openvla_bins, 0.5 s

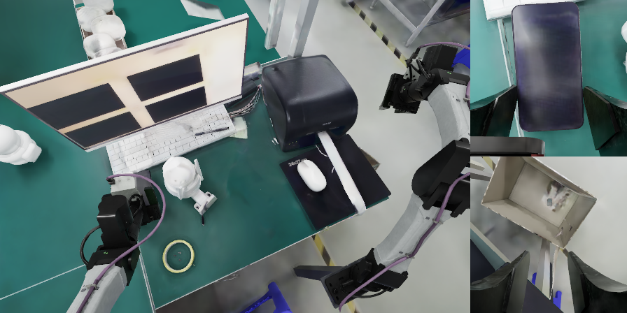R 504 -161 830, 13 -12 98, 96 25 -10, 44. L -277 137 750, -17 -46 87, 98 -18 9, 77. Camera 806, 1 -39 -92

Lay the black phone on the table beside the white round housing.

128 128 128 128 128 128 130 128 136 139 119 129 126 182
